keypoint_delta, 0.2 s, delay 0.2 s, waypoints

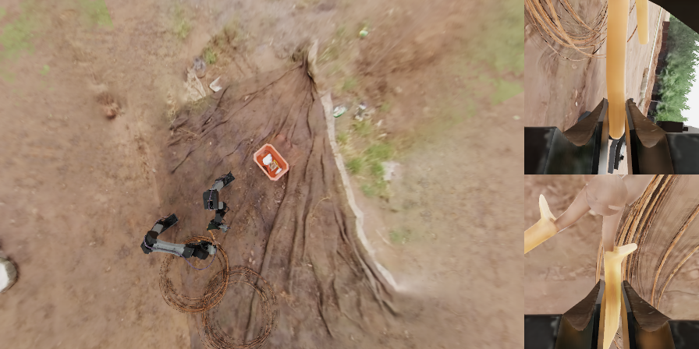R -458 1338 -315, 31 95 -2, -12 2 -99, 11. L -452 1341 -204, -46 26 -85, -15 -97 -21, 12. Camera 1497, 0 98 20, 100 0 0

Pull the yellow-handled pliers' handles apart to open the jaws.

R499497500498501495501501517 L500500502501509503498487497
